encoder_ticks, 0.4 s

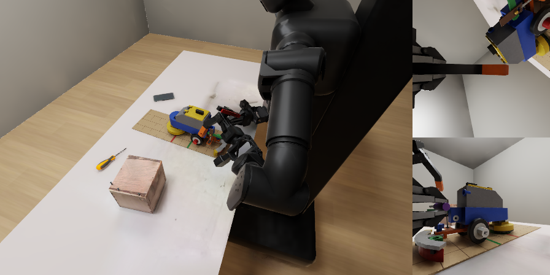R joints 25 -35 47 -92 -101 -12 47, 195 -71 107, 77 63 5, 4 4 -100, 15. L joints 8 75 -66 -126 154 18 -53, 199 111 286, 70 -69 17, 47 63 62, 18. Camera 57 743 851, 21 -65 -73, -95 -31 0
2335,1653,2579,1002,894,1911,2585,15,2141,2901,1295,619,3796,2248,1439,18

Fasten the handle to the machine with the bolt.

2335,1653,2579,1002,894,1911,2585,0,2159,2724,1275,661,3838,2244,1380,0
